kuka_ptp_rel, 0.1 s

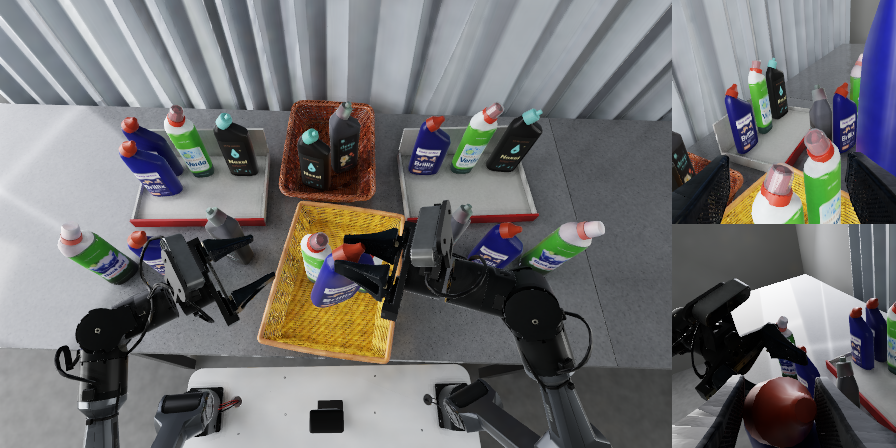R joints 25 68 -94 56 59 -30, 179 -31 458, 30 95 -12, 91 -33 -26, 37. L joints 3 56 -62 -77 66 77, 208 111 365, 51 -85 -11, -86 -50 -12, 65. Camera -4 -8 926, 44 -1 -90, -2 -100 1

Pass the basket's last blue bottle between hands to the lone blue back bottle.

R: PTP_REL {A1 0.03, A2 0.04, A3 -0.08, A4 -0.01, A5 0.15, A6 -0.01}
R: GRIP(0.0)
L: PTP_REL {A1 -3.86, A2 0.26, A3 -0.75, A4 -0.46, A5 -1.11, A6 0.26}
L: GRIP(64.9)
